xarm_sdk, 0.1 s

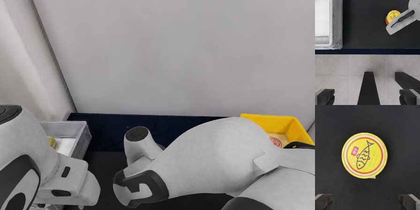R 518 90 67, 0 0 -100, 52 -85 0, 78. L 331 251 308, 0 1 -100, 0 -100 -1, 78. Camera 149 10 762, 77 4 -64, 4 -100 -1
right.set_servo_cartesian([517.5, 89.9, 66.5, 179.7, 0.0, 31.5])
right.set_gripper_position(850)
left.set_servo_cartesian([330.7, 251.4, 308.3, -179.2, -0.1, -0.1])
left.set_gripper_position(848)

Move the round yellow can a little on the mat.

right.set_servo_cartesian([529.9, 99.9, 44.4, 179.9, 0.1, 31.4])
